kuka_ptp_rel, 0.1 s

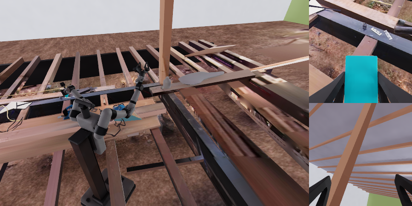R joints -48 -7 14 -83 -14 -17 -7, 686 -168 695, 57 15 81, -16 -94 28, 89. L joints -39 8 73 -95 -40 64 -15, 365 724 287, 25 81 -54, 96 -29 1, 42. Torso joints 708. Base. Camera -642 -938 1321, 73 35 -59, 44 -90 0

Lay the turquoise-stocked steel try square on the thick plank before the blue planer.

L: PTP_REL {A1 0.89, A2 0.54, A3 0.24, A4 -0.54, A5 -0.04, A6 0.00, A7 -2.07}
L: GRIP(0.0)
SET_base({forward 0.0, left 0.0, turn_left 0.05})
